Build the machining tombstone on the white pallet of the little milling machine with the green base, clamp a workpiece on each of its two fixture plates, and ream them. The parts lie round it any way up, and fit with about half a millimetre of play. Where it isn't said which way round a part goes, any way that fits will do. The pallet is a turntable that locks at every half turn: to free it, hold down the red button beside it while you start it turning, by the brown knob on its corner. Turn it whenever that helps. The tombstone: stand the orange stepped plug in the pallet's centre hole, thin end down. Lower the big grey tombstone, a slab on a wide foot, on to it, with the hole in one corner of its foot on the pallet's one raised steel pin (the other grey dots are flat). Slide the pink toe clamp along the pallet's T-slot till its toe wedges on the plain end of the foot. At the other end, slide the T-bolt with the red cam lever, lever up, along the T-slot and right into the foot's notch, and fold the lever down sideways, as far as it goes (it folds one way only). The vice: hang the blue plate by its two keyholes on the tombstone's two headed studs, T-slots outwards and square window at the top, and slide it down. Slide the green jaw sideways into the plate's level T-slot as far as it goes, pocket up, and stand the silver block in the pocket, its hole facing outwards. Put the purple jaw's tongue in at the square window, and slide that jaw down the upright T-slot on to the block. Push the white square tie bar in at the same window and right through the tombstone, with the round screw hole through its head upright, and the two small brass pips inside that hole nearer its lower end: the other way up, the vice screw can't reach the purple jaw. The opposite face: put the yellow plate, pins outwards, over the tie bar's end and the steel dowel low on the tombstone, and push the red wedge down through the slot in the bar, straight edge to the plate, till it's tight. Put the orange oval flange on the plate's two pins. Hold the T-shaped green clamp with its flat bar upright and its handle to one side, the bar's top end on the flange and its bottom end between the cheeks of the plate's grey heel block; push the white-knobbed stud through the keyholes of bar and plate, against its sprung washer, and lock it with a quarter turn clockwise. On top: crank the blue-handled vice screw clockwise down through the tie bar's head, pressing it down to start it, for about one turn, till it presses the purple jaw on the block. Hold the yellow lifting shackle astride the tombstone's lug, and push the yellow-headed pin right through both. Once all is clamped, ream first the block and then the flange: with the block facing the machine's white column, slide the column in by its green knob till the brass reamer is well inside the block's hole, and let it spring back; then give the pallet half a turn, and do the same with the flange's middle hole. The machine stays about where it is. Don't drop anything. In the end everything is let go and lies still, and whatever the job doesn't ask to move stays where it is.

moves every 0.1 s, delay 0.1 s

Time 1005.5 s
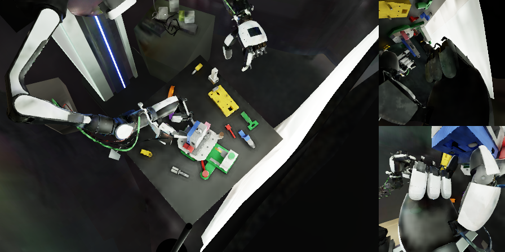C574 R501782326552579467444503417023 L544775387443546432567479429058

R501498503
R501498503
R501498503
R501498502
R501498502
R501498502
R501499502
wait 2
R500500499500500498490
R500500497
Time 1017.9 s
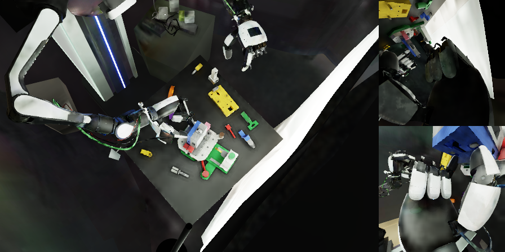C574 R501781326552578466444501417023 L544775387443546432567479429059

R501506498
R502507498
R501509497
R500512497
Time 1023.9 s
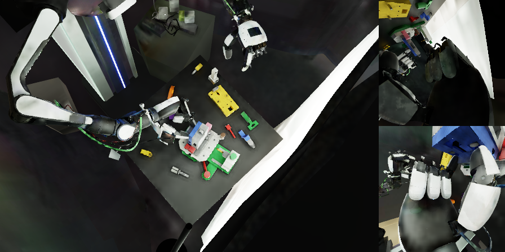C574 R502782326553578466445501416023 L544775387443546432567479429059

R499507499
R499507499
R499507499
R499507499
R497504502
R495501505500500500490
R496501504499500496490
R496503503498500494490
R495507503498500494490
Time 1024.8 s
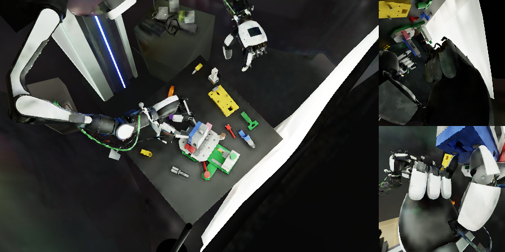C574 R502780326558573463445502417023 L544775387443546432567479429059

R496507503497500493490
R497508502500500497490
R498508502
R498507502
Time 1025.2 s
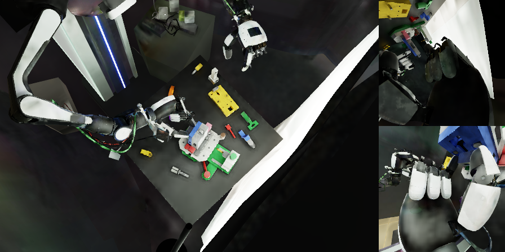C574 R502780326563567461445503417023 L544775387443546432567479429059

R498507502
R498507502
R498507502
R498506501
R498505501
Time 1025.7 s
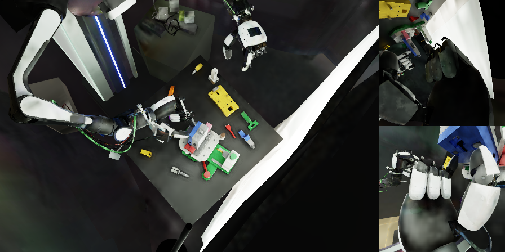C574 R502780326563567461445504417023 L544775387443546432567479429059

R499503501
R499502501
hold
hold
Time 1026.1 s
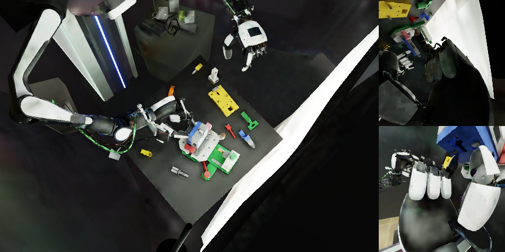C574 R501781326562568461445503417023 L544775387443546432567479429059

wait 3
R500502501
R500504500
R500505500
R500504500
R500503501
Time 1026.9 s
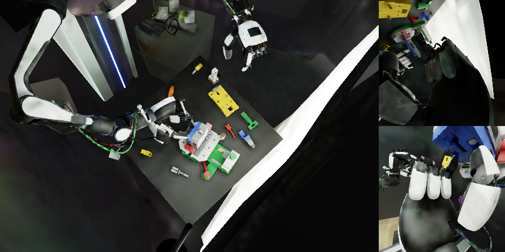C574 R501782326562568461444503417023 L544775387443546432567479429059

R501503501
R501503500
R501503500
R500503500
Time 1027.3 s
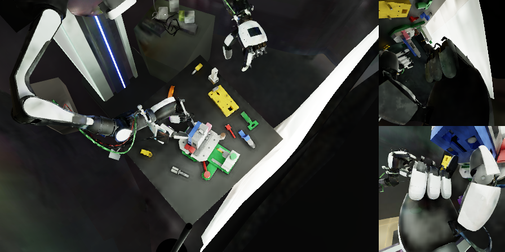C574 R501783326562568461445503417023 L544775387443546432567479429059

R500504501
R500504501
R500504501
R500500500
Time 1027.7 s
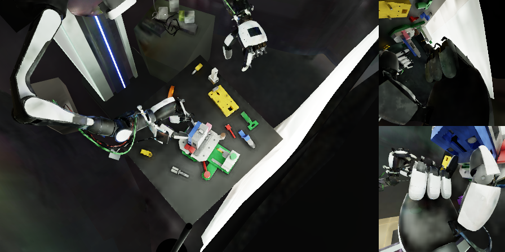C574 R501783326563567461445504417023 L544775387443546432567479429059

R500500500500500500490
hold
hold
hold
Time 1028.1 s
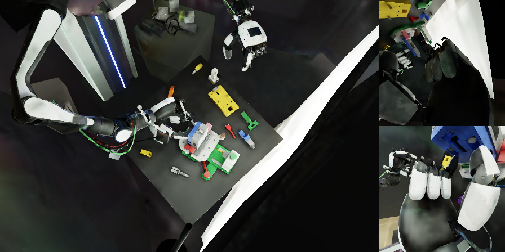C574 R501783326563567462445504417023 L544775387443546432567479429059

R500501500500500500530
R500501500500500500530
R500501500500500500521
R500500500500500500514
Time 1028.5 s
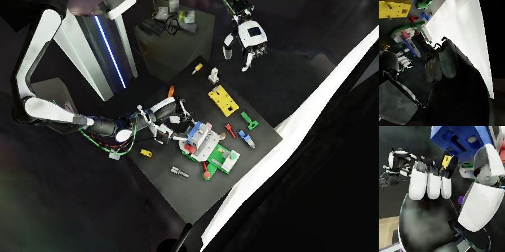C574 R501783326563568462445504417035 L544775387443546432567479429059

R500500500500500500509
R500500500500500500506
R500499500500500500505
R500499500500500500505
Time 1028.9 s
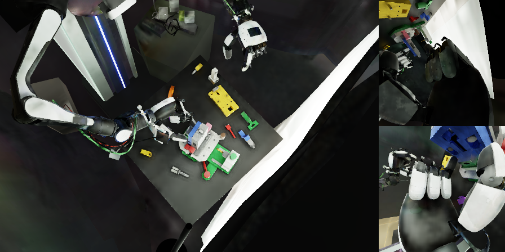C574 R501784326563568462445504417043 L544775387443546432567479429059

R500499500500500500505
R500500500500500500505
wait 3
R500502500
R500506500
R499508501
R499510501
R500507502
R500507502
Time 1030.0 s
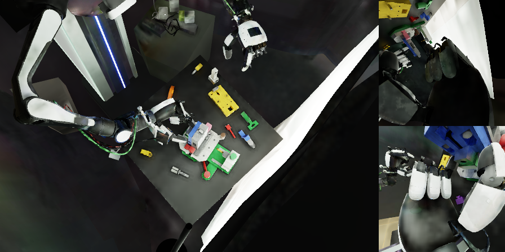C574 R501786326562568461445503417043 L544775387443546432567479429059

R500508502
R500509502
R501509503
R501506502
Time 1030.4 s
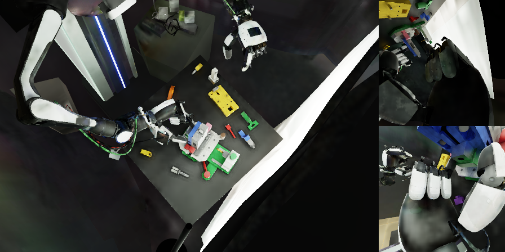C574 R501789326562568461445503417043 L544775387443546432567479429059

R501503503
R501501503
R502501504
R502501504
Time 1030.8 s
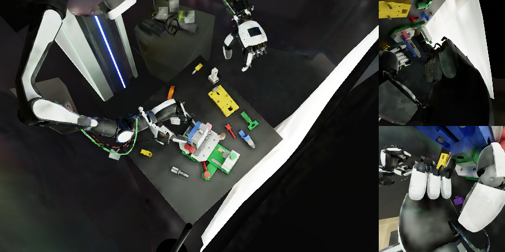C574 R501790326562568461445503417043 L544775387443546432567479429059

R502500504
R502500504
R502500504
R503501505
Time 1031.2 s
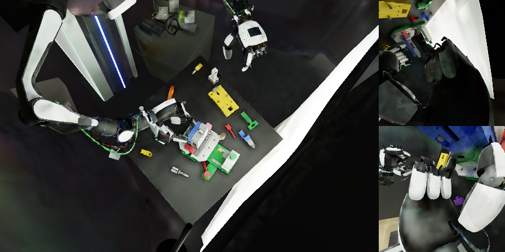C574 R502790327562568461444503417043 L544775387443546432567479429059

R502500504
R502499503
R501499502
R501499502
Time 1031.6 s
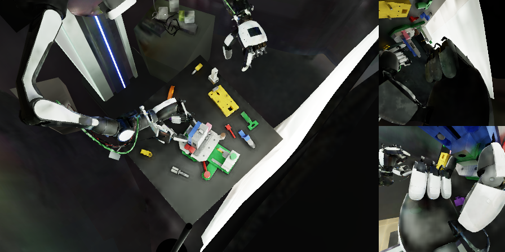C574 R502790328562568461444503417043 L544775387443546432567479429059

R501499502
R501499502
R501499502
R501499502
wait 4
R501500501
R501500502
R502500503
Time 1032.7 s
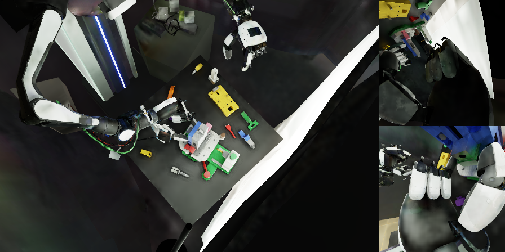C574 R502790328562568461444503417043 L544775387443546432567479429059

R502500503
R502500503
R502500504
R502500503
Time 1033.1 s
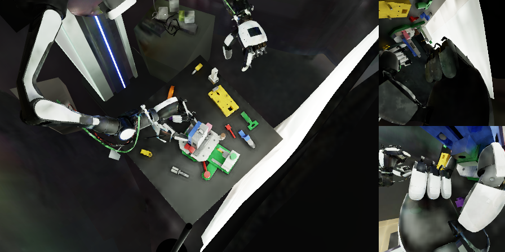C574 R503790328562568460444503417043 L544775387443546432567479429059

R501500503
R501500503
R501500502
R501500502
R501500502
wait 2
R491492503
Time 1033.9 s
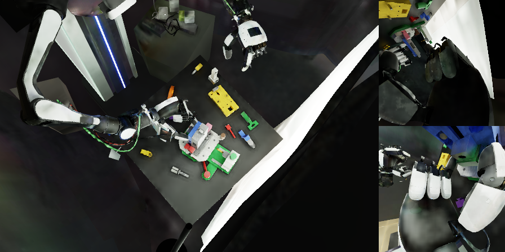C574 R503790329562568460444503417044 L544775387443546432567479429059

R481484504
R467482509501493501509
R458484510501486502508
R461497508500479505507
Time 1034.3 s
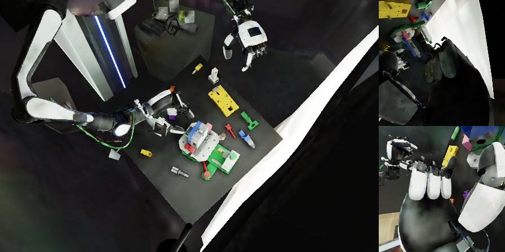C574 R497785336565569469452506412045 L544775387443546432567479429059

R469507505499475507506
R476512503497473509505
R480513505497473511505
R486514506497476512505
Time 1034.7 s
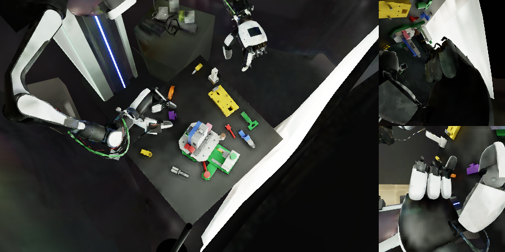C574 R484789343562578494487503401047 L544775387443546432567479429059

R489517508497478513500
R498523505497487508500
R506526501498495503500
R505519499
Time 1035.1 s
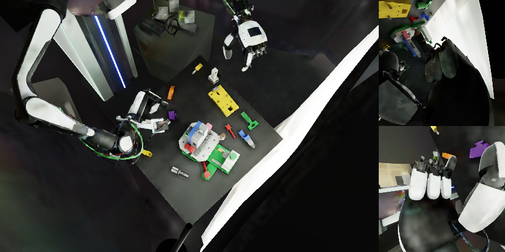C574 R480796347551586506513500401048 L544775387443546432567479429059

R501510498
R499503496
R499502494
R499502493
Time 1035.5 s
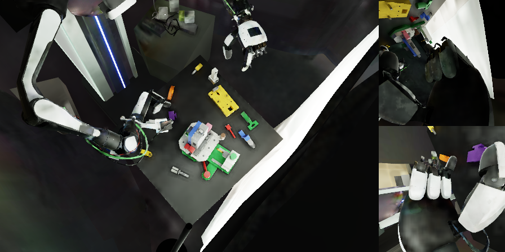C574 R482800348550586507514500401048 L544775387443546432567479429059

R499501495
R499500497
hold
hold
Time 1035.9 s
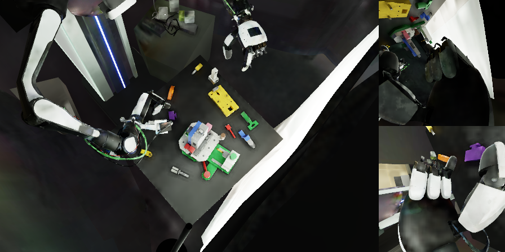C574 R481800347550587506513499401048 L544775387443546432567479429059

hold
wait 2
R502506501
R503511501
R503513501
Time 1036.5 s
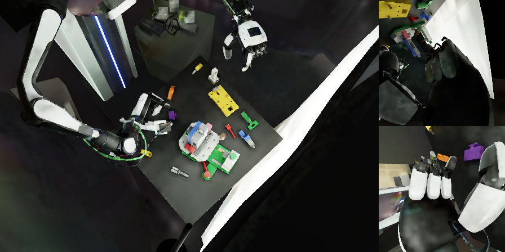C574 R481801346550586506513499401048 L544775387443546432567479429059

R502509503
R503507503
R503507502
R503508502
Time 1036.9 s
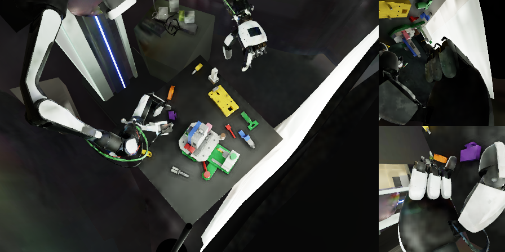C574 R482804347550587506513499401048 L544775387443546432567479429059

R503509502501500501500
R503509502
R502506502
R501503502501500500460
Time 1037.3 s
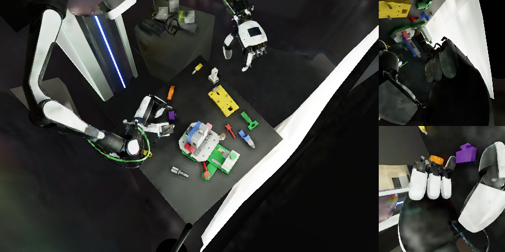C574 R483807347549587506512499401048 L544775387443546432567479429059

R501501502501500500460
R501500501500500500463
R500500501500500500474
R501500501500500500475
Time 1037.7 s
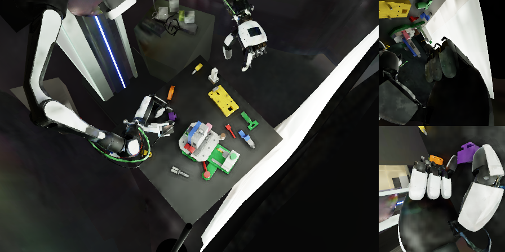C574 R483807347549587506512500401030 L544775387443546432567479429059

R501500501500500500475
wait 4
R500487500
R500474500
R504456494499507497490
R508445486498515495490
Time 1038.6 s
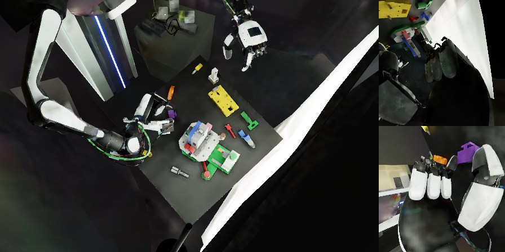C574 R483803348548587506512500401030 L544775387443546432567479429059

R509448479497524498490
R508456476496531501490
R507461477497533502490
R507463479499533501490
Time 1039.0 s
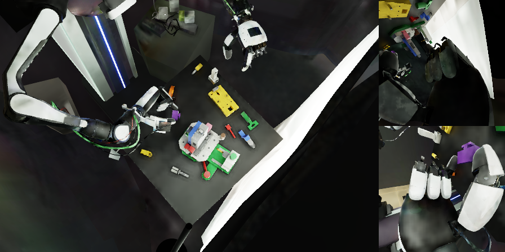C574 R488786342546588488478498402030 L544775387443546432567479429059

R514465476501531499490
R521467473501529497490
R525478476500517497490
R526490479499507497490
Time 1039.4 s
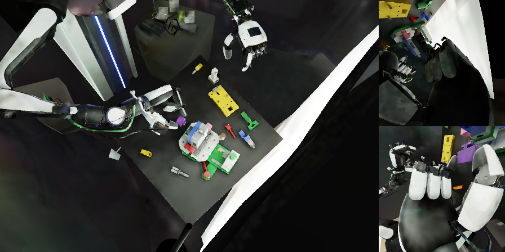C574 R495773331538588471440500420030 L544775387443546432567479429059

R518497489
R509499496
R503499500
hold
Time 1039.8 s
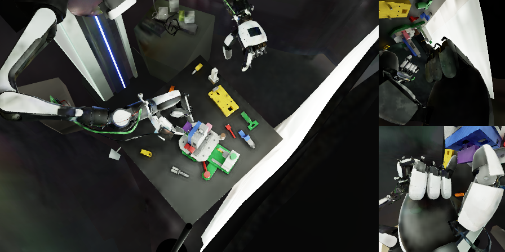C574 R499773328539587470439500421030 L544775387443546432567479429059

hold
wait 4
R501499502500501500490
R502498505500502499490
R501498504
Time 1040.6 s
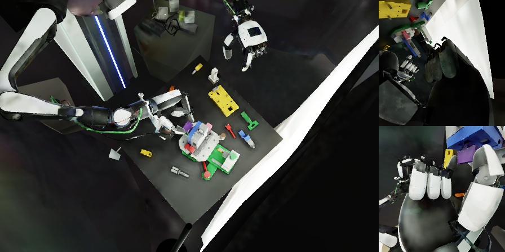C574 R499772328539587469438500421030 L544775387443546432567479429059

R500500504
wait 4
R501501499
R502502498
R503501498
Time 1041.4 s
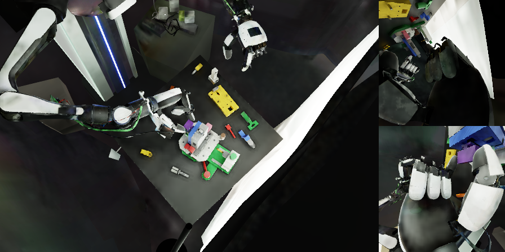C574 R500772329539587469438501422030 L544775387443546432567479429059

R504501499
R505500497
R506499495
R507498494
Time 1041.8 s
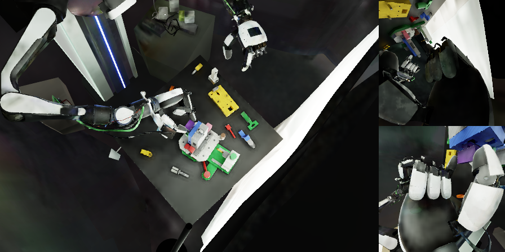C574 R501773329539587470438501421030 L544775387443546432567479429059

R507498493
R500500500500500500490
R500500500
hold
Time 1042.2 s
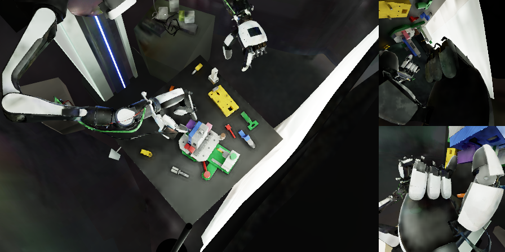C574 R501773330539588472439502421030 L544775387443546432567479429059

R501500498
R500500498
R499497489497503499490
R497494480495506498490
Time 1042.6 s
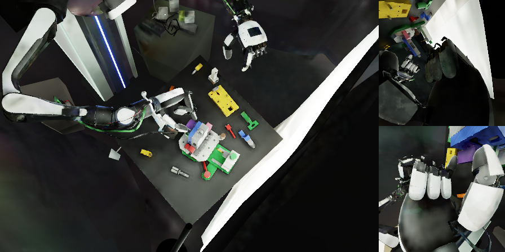C574 R502773330539588471439501421030 L544775387443546432567479429059

R497498484497505500490
R497502488499504502490
R500501495500500501490
R502499503501497499490
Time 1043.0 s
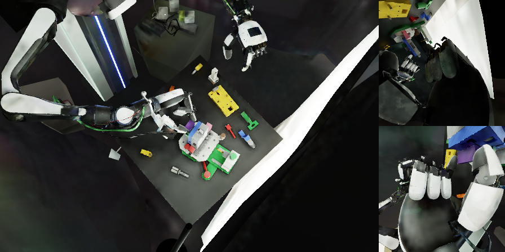C574 R501773329538588471438501422030 L544775387443546432567479429059

R504495503500497498490
R504493502498498497490
R502494494497502497490
R500495488497504498490
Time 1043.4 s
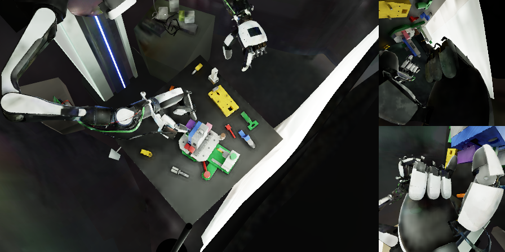C574 R501772330540587471440501420030 L544775387443546432567479429059

R499497486497504499490
R498500486497505501490
R497502484498506502490
R497502484498505502490
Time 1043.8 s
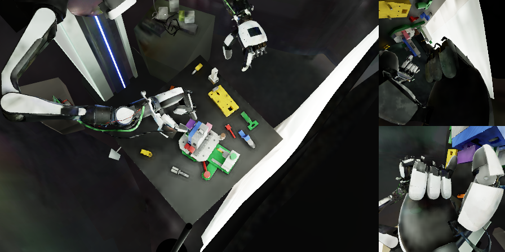C574 R501772330539587470438501421030 L544775387443546432567479429059

R500500488498503500490
R502497492498501498490
R503497493
R503497494499500499490
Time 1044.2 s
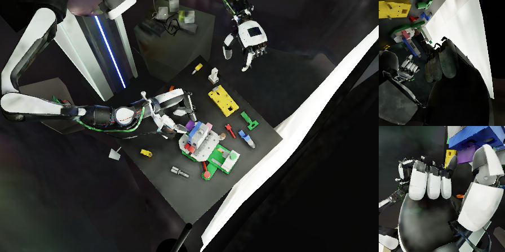C574 R501773329539587470438501422030 L544775387443546432567479429059

R503498495
R502497494
R502497494
R502498494
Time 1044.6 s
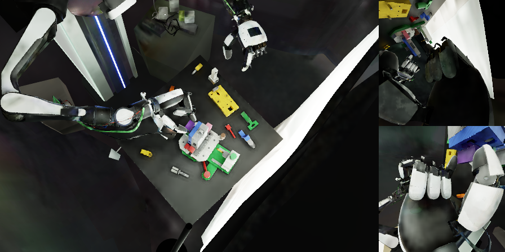C574 R501773329539587471438501421030 L544775387443546432567479429059

R502497494
R502497494
R502498494
R502498495
R502498495
R501496491498502499490
R500495488497503499490
R500497488498504500490
R500499490499503500490
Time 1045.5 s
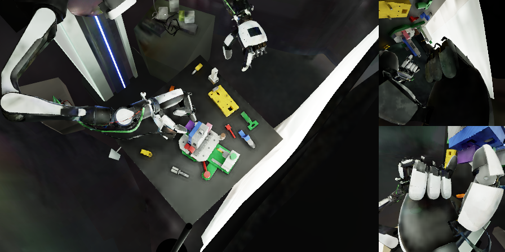C574 R501773329539587471438501421030 L544775387443546432567479429059

R500499494499502500490
R501499498500500500490
R502497499499499499490
R503496500499498498490
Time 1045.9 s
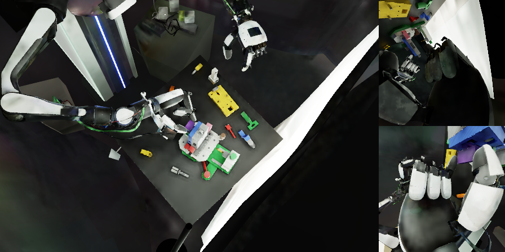C574 R501773329538588471438501421030 L544775387443546432567479429059

R502495496498500498490
R501495491497502498490
R500497489497504499490
R500498488498504500490
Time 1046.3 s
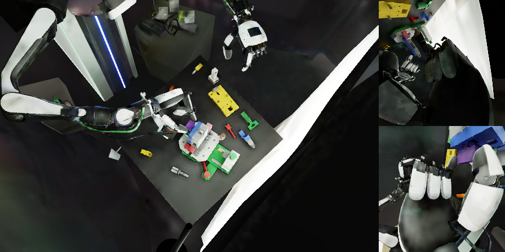C574 R501772329540587471439501421030 L544775387443546432567479429059

R499499487498504500490
R501498489498503499490
R502498491498502499490
R502498492
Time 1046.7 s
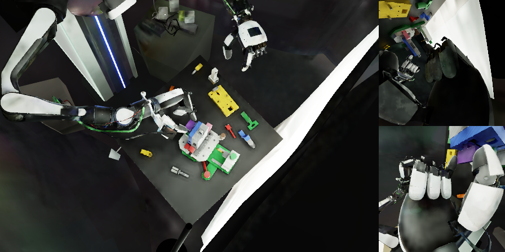C574 R501772329539587471439501421030 L544775387443546432567479429059

R502499493499501500490
R502498492
R502498492
R501498491498502499490
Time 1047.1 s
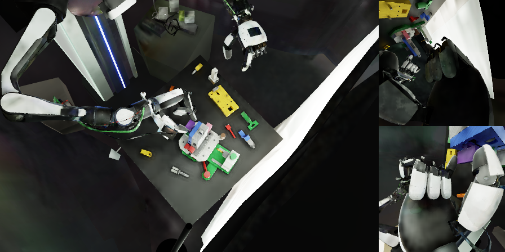C574 R501772329539588472439501421030 L544775387443546432567479429059

R501498491498502499490
R501499492498502499490
R501499492498502499490
R501498491498503500490
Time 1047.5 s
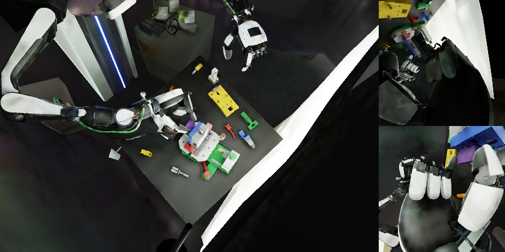C574 R501772329540587472439502421030 L544775387443546432567479429059

R501498491498503500490
R501498492498502499490
R501498491498502499490
R501499492
